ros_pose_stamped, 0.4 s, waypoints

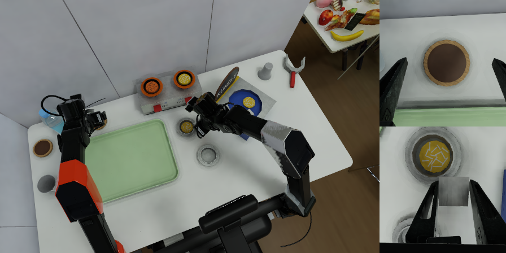R 393 -96 80, 43 24 -87, 47 -88 -1, 31. L 561 292 78, 64 -4 -76, -6 -100 0, 92. Camera 91 58 903, 34 -13 -93, -35 -94 0
right_pose: {position: {x: 0.3926, y: -0.0965, z: 0.0799}, orientation: {x: -0.938, y: -0.235, z: -0.247, w: 0.065}}
right_gripper: {position: 0.0310}
left_pose: {position: {x: 0.5612, y: 0.2917, z: 0.0781}, orientation: {x: 0.939, y: -0.030, z: 0.343, w: 0.009}}
left_gripper: {position: 0.0925}

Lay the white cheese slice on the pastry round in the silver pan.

right_pose: {position: {x: 0.4174, y: -0.0523, z: 0.0279}, orientation: {x: -0.926, y: -0.274, z: -0.249, w: 0.076}}
right_gripper: {position: 0.0206}
left_pose: {position: {x: 0.5610, y: 0.2916, z: 0.0782}, orientation: {x: 0.938, y: -0.029, z: 0.346, w: 0.009}}
left_gripper: {position: 0.0933}
